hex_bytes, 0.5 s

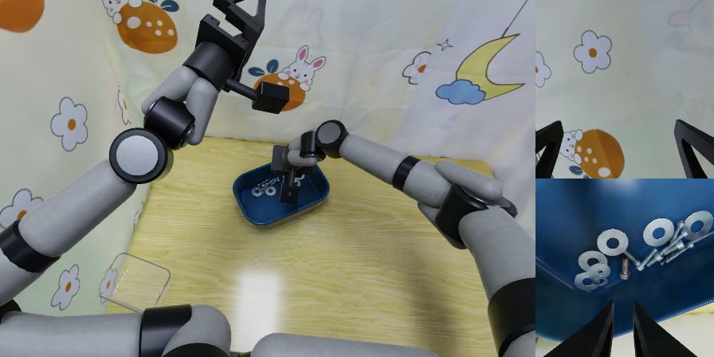R 54 751 501, -9 96 28, -99 -12 9, 15. L -27 283 449, 46 -8 88, -32 91 25, 89. Camera 830, 0 84 54, 100 0 0

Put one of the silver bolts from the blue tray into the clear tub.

7FA7FE87D800800800D6580080080080080080002E
